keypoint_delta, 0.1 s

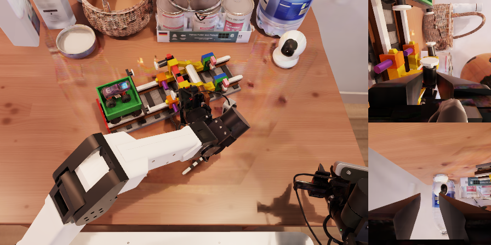R 335 635 202, 15 58 80, -98 -1 18, 24. L 12 665 411, -39 25 89, -3 -96 27, 19. Camera 784, 3 90 44, 100 -3 0

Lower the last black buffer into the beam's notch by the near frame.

R500500500504500499496500501 L500500501500509497500485504
